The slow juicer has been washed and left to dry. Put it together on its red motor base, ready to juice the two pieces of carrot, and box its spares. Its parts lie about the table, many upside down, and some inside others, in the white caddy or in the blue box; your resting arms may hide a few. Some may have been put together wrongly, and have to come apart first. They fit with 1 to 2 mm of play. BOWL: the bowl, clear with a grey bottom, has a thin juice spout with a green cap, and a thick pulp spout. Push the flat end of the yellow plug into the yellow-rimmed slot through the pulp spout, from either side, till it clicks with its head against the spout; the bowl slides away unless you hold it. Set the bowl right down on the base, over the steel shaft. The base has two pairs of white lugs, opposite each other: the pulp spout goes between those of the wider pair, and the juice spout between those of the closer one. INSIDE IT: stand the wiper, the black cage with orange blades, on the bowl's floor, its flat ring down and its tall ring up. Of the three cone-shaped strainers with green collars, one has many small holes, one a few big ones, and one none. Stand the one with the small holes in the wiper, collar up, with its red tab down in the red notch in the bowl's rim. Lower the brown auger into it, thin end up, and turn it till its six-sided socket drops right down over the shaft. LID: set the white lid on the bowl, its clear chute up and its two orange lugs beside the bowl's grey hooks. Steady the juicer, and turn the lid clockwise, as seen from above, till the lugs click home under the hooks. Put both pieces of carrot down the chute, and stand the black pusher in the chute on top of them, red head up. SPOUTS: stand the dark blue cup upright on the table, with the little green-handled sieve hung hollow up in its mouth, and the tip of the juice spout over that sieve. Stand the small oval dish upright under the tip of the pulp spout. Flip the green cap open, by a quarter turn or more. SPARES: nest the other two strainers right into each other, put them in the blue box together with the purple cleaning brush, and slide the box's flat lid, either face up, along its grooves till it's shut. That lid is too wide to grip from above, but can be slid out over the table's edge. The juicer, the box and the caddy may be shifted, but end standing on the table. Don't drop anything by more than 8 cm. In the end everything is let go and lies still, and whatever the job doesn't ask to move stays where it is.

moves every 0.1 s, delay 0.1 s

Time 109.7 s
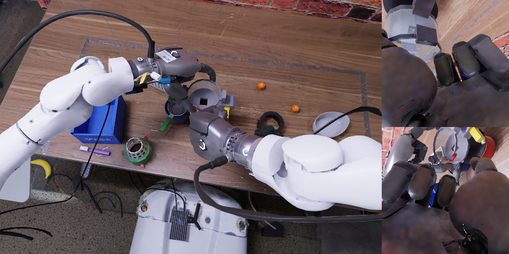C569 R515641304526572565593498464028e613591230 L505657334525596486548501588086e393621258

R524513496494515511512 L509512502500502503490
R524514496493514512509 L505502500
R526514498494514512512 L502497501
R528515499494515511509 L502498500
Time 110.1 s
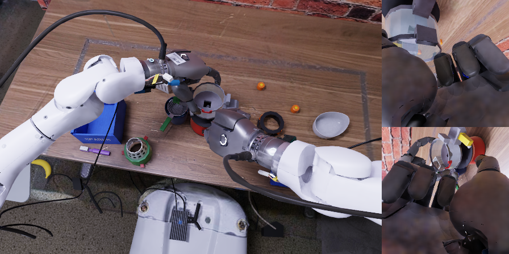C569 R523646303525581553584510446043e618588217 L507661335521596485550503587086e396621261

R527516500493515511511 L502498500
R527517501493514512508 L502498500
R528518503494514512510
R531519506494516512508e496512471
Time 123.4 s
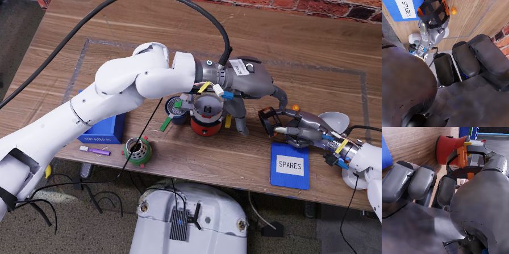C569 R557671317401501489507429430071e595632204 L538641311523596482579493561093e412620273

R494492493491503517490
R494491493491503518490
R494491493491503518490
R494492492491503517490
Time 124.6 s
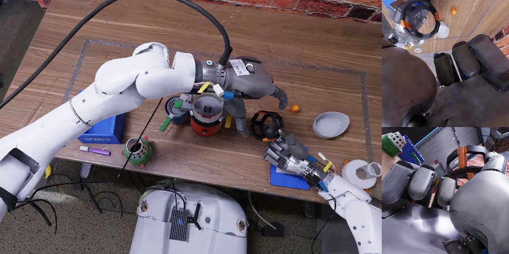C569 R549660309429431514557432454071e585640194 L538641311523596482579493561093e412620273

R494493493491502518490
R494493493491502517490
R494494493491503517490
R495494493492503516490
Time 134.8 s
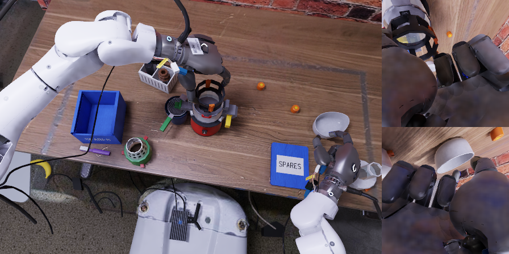C569 R599686315493564577402509484026e583639176 L508653336499600499581501559075e404608277

hold
hold
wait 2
L500504500
L500508500
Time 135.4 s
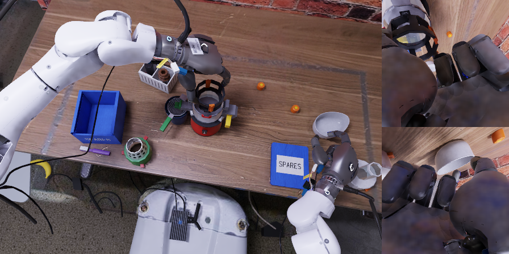C569 R599687315494564576402510484026e581640176 L508653336499600499581501559075e404608277

L500507499
L500507499
L501506500
L501508500
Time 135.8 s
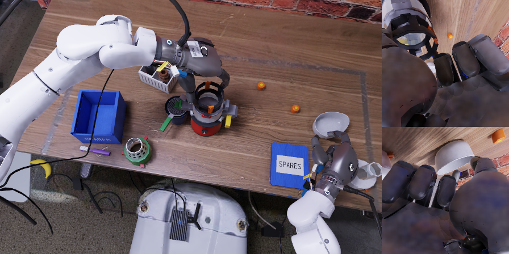C569 R599687315495564576402510484026e581640176 L508656336499600500581501559075e404609276

L501508500
L501508499
L501505499
L501502499
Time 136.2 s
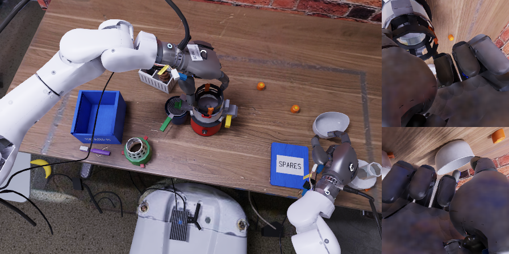C569 R599687315495564576402510484026e581640176 L508659336499600499581501559075e404610276

L501501500
L501500501
L500500500
L500504500
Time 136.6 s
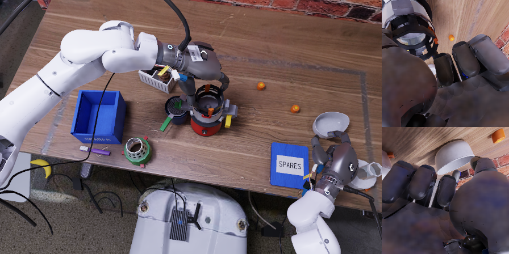C569 R599687315495564576402510484026e581640176 L508659336499600499581501559075e404610276

L500508500
L500510500
L500509499
L500505499500499500523
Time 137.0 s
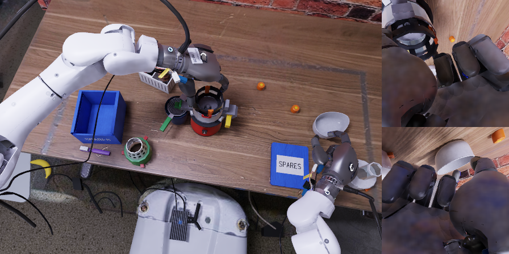C569 R599687315495564576402510484026e581640176 L508662336499600499581501559075e405611276

L500502500500499500523
L500500500500500500517
L499500502
hold
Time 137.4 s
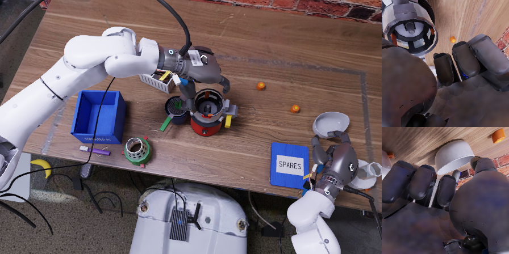C569 R599687315495564576402510484026e581640176 L509663335499600499581501559092e405611275

hold
hold
L500487500
L500475500
L500466502
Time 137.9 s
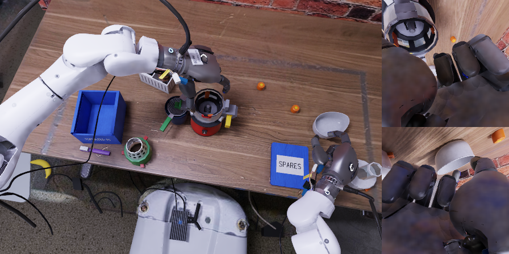C569 R599687315495564576402510484026e581640176 L509660335499600499581502559092e404611276

L499466504
L499480503
L499492503
hold
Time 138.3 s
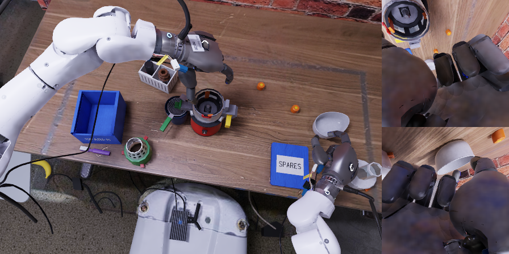C569 R599687315495564576402510484026e581640177 L509650336500600499581501559092e404608277

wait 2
R499506508
R498511514
R498509512501501501500
R498507510e488508509
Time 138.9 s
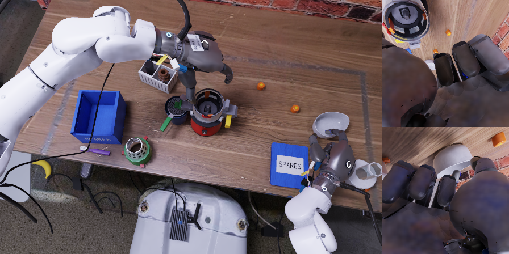C569 R599690319495564576402510485026e579642180 L508650336499600499581501559092e404608277

R498507510e488507508
R499508509
R500506508
R499505507
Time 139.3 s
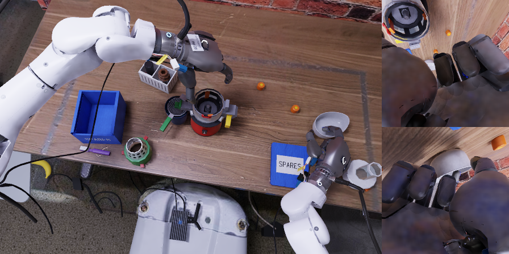C569 R599692322495564577401510486026e576644183 L508650336499600499581501559092e404608277

R499504507
R499504507
R499505506e492504505
R499503504e491504502
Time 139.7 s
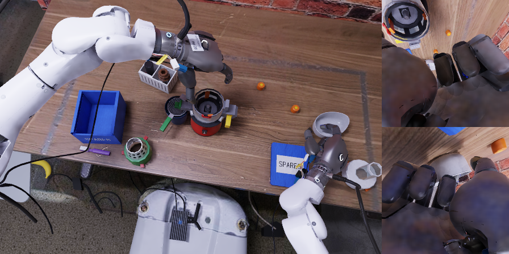C569 R598694324495564577402510486026e575645186 L508650336499600499581501559092e404608277

R500502501500500500475
R502499501500500500475
hold
hold
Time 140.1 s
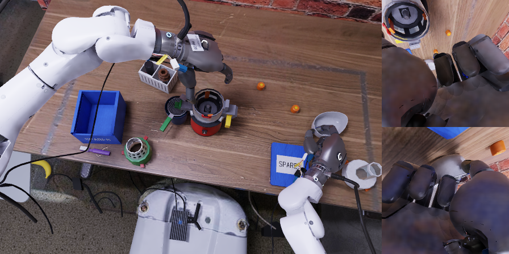C569 R598695325495564577402510485000e573645186 L508650336499600499581501559092e404607277

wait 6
R499490500500498500500 L496493510
R498479499500496500500 L491485520
R494479498500493499500 L484480525501497500500
R490487496500489500500 L479481524502494499500
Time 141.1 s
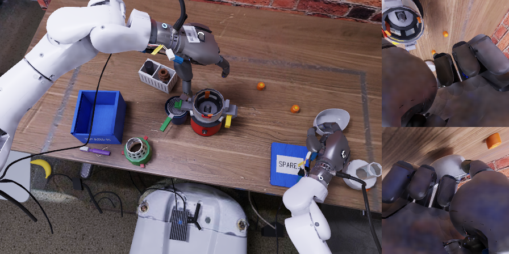C569 R597689325492564576402510481000e576644184 L506647340499600499580501560092e404605279

R487492495500488500500 L476483522503493499500
R486495494500488499500 L470487518503491499487
R482498494500488500500 L467490514503490499487
R481500494499488500500 L464495512503490499500
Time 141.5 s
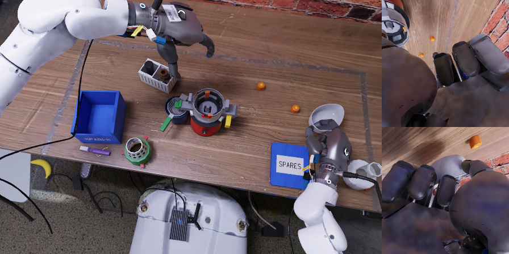C569 R592686324479564574407510465000e583639179 L496640349501600503573497568084e398602277

R489500496499493500500 L478498506502494499500
R488500496500493500500 L476502501502495500489
R481501494500490500500 L470502500502493499489
R478502493500488500500 L461503502502491500500
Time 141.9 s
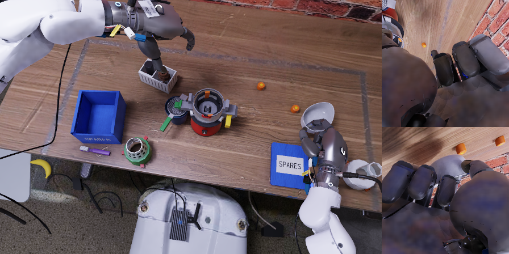C569 R585685323469564571412510453000e587636177 L485638352502600507566494575072e390602271

R487503495500493500500 L475504500501495500500
R486504495499493500500 L476507496501495500491
R479505494499489500500 L470508494502494499490
R476504493500487500500 L462511493502493500500
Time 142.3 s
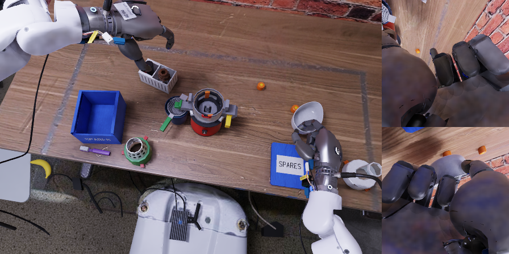C569 R578685321460564566419510442000e591633176 L474639352503599510559490580062e382600263

R486504494499493499500 L474510494501495501500
R485505494499493499500 L476513491500495501491
R478504494500490500500 L473513488501494499491
R475505494500488500500 L465517486502493500500
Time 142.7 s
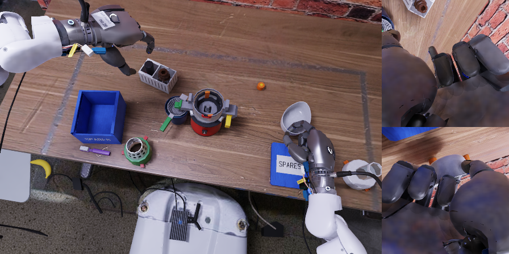C569 R571686319452564560428510432000e594631176 L463641350503599513552487585052e375596254

R486504496500492500500 L476515489500496501500
R486503497500492500500 L477519486499496502492e491492479
R480504496499490500500 L475518484501495500492e489480474
R475504495500488499500 L470524479501494500500
